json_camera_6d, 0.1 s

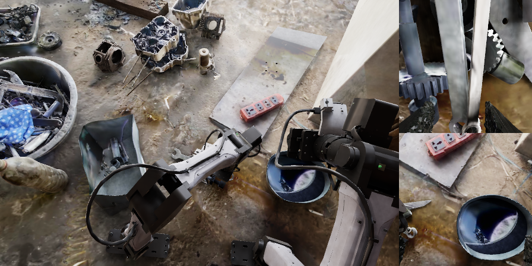R 271 19 583, 2 -13 99, 100 7 -1, 94. L 80 133 821, -4 42 91, 52 -76 38, 41. Camera 865, 1 -39 -92
{"right": {"position": [0.271, 0.019, 0.583], "rotation": [0.071, -0.989, -0.131, 0.997, 0.073, -0.014], "gripper": 0.094}, "left": {"position": [0.080, 0.133, 0.821], "rotation": [-0.852, -0.489, 0.186, 0.522, -0.764, 0.380], "gripper": 0.041}}

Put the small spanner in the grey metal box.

{"right": {"position": [0.270, 0.019, 0.583], "rotation": [0.071, -0.989, -0.131, 0.997, 0.073, -0.014], "gripper": 0.094}, "left": {"position": [0.086, 0.130, 0.833], "rotation": [-0.851, -0.487, 0.194, 0.524, -0.777, 0.348], "gripper": 0.040}}
